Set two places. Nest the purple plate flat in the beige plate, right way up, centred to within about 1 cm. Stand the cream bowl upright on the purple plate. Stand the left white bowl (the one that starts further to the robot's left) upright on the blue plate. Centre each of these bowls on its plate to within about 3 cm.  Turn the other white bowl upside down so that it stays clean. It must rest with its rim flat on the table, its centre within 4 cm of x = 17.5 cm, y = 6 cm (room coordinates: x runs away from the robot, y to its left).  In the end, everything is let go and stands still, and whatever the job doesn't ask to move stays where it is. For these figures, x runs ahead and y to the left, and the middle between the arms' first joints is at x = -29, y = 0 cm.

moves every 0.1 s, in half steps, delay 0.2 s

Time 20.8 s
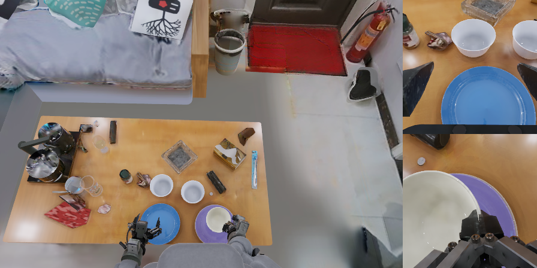C563 R543861314498587549595517474004e610773218 L450834316512557581599501485088e428758172

R493520491
R495520491
R495518493
R495516493
R495516495
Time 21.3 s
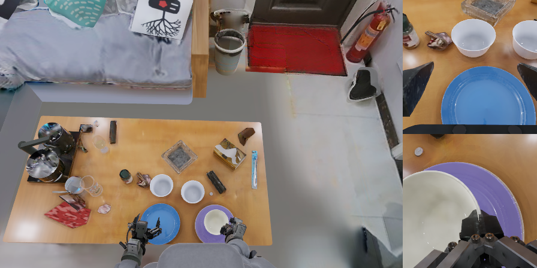C563 R541865312498587549595517474004e608774218 L450834316512557581599501485088e428758172

R496512496
R496508498
R498504500
hold
hold
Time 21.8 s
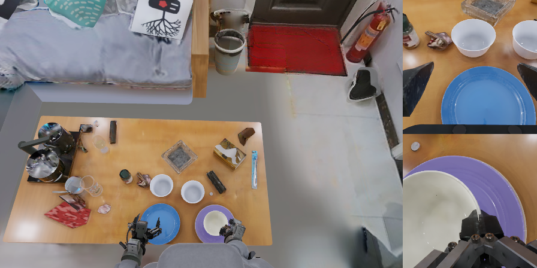C563 R540868311498587549595517474004e607775218 L450834316512557581599501485088e428758172

hold
R498502498498498500521 L507510511498504504460
R498500498498498500521 L513520524495506507460
R499490492498500500517 L521530541495510511460
R502478486500500500506 L526538549494514515470e468554567
R502474480 L528542554494516515482e465556574
R505466476 L530542554492516515491
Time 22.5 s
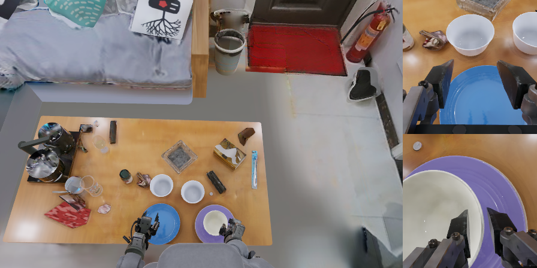C563 R540866311497587548595517474023e608774218 L453839321512561578598507479044e426765179

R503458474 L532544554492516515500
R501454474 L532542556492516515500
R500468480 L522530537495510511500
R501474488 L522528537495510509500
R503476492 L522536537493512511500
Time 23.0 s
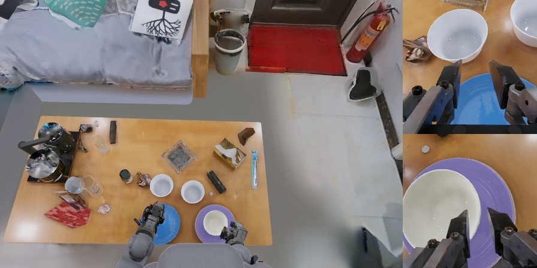C563 R540857306497587549595518474023e611771214 L459849334513568572592518466030e421778197

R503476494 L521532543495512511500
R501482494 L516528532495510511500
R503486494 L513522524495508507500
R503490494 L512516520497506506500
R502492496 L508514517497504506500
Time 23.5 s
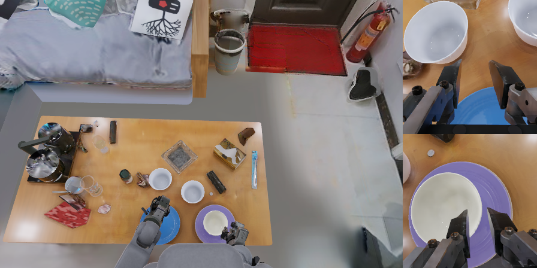C563 R540851305497587549595518474023e613769214 L464856343513573567587524457030e421784210

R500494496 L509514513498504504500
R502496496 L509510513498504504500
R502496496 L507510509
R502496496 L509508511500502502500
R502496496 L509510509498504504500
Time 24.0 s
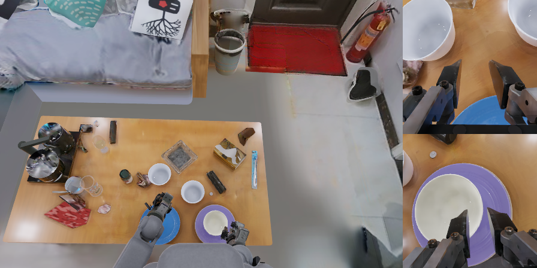C563 R540849305497587549595518474023e613769213 L466859346512575565584527453030e421786217

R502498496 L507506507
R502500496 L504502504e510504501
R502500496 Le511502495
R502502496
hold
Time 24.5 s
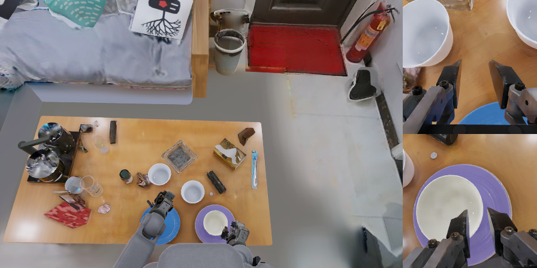C563 R540848305497587549595518474023e613769213 L467860348512576564583528451030e422787220

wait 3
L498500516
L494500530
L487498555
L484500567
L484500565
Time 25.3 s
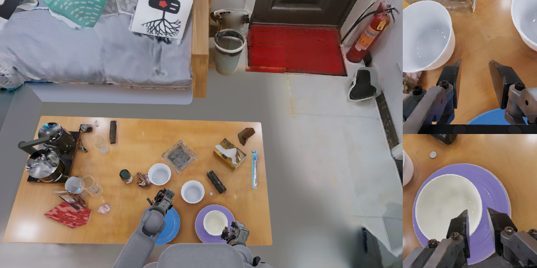C563 R540849305497587549595518474023e613768213 L467861352512576564583528451030e423788223

L493520558
L501538557
L503540547
L501536538
L504538533
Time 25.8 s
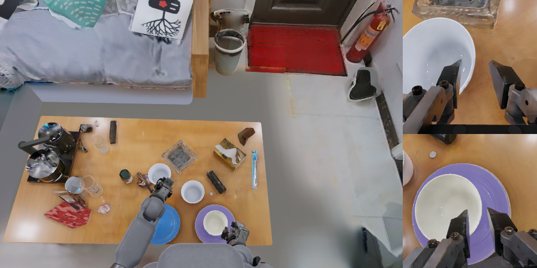C563 R540849305497587549595517474023e613768213 L465865367512575565583528452030e425790235

L504524519500500500470
L499508506500500500470
L498500502500500500480
hold
hold
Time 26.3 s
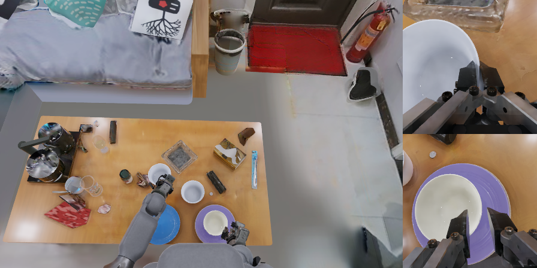C563 R540849305497587549595517474023e613768213 L466871372513576564583528451004e428791241

hold
L498488502
L498476502
L500446504
L502422504
L501426508
L501444508
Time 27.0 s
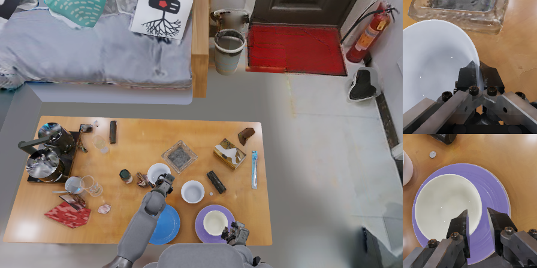C563 R540849305497587549595517474023e613768213 L465865371512577563583527451005e427791241

L500472504
L502488502e530508487
L496496504
L500494504
L502496502
